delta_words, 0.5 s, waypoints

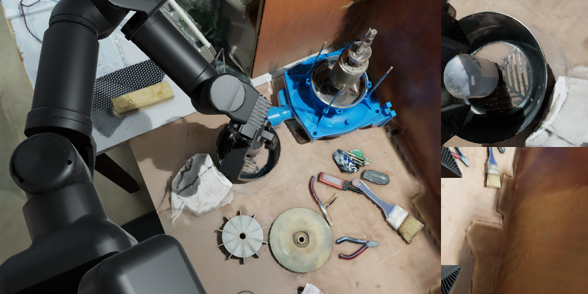R 426 881 -184, 61 58 54, 66 1 -75, 108. L 85 1027 296, 9 99 11, -91 4 42, 78. Camera 1064, 0 97 26, 100 0 0

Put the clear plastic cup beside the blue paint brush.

L down 12 away 2 tipaway 0 close 6
